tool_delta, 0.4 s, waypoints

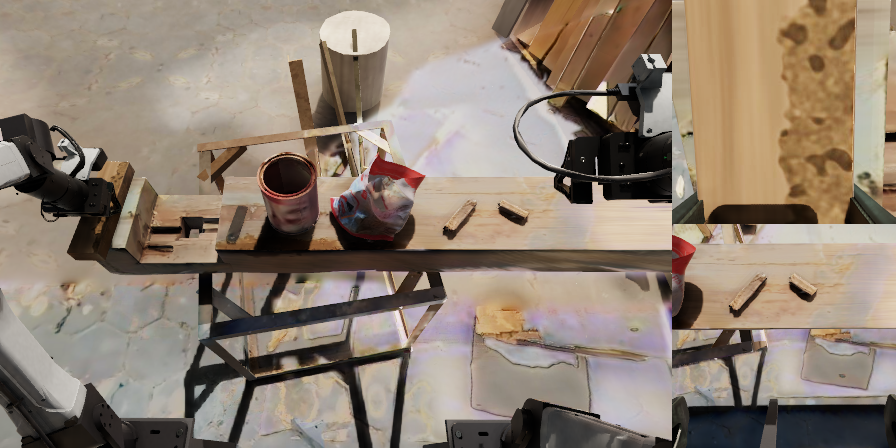R 313 384 281, 1 89 46, 100 -1 0, 98. L -476 680 433, 1 95 30, 100 -1 0, 56. Camera 703, -1 87 50, 100 1 0

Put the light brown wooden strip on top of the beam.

R500500500 L507501500500503501459
